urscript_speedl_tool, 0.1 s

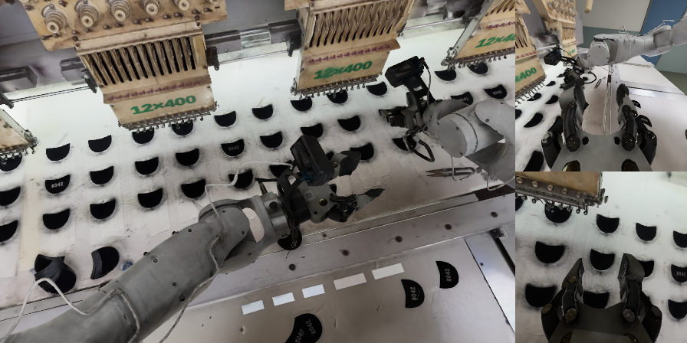R 329 663 519, -20 67 71, 91 -14 39, 63. L 178 511 259, 92 -11 37, 37 -7 -93, 54. Camera 697, 0 89 47, 100 0 0

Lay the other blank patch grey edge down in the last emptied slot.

speedl(in_tool([-0.023, -0.009, -0.205, 0.00, 0.00, 0.00]), a=5) # right
rq_move(123) # right
speedl(in_tool([0.000, 0.000, 0.000, 0.00, 0.00, 0.00]), a=5) # left
rq_move(138) # left
